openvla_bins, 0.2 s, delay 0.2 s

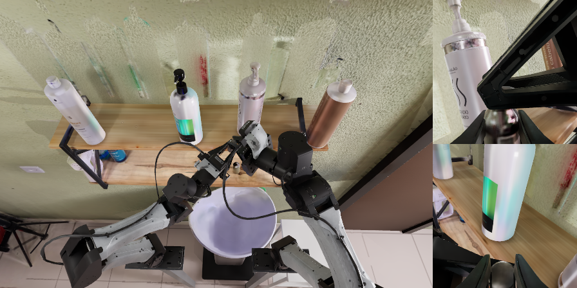R 48 -4 666, -72 -40 57, 63 -72 29, 19. L 45 6 700, 66 -75 4, 74 64 -18, 23. Camera 990, -2 -55 -83

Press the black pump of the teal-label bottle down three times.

128 128 126 128 129 133 34 129 128 128 130 125 121 45
